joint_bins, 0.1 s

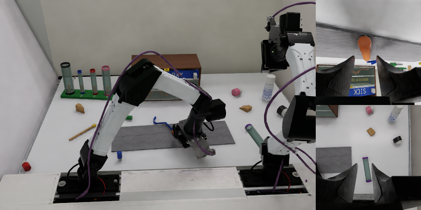R joints -9 52 74 -57 -8 -5, 242 -322 300, 81 1 -59, 1 -100 -1, 27. L joints -70 123 89 -58 -21 85, 219 -24 29, 31 16 -94, -42 91 2, 42. Camera -765 120 822, 83 -5 -55, -5 -100 0

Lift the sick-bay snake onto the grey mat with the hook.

128 128 128 128 128 128 75 128 128 127 129 128 128 111
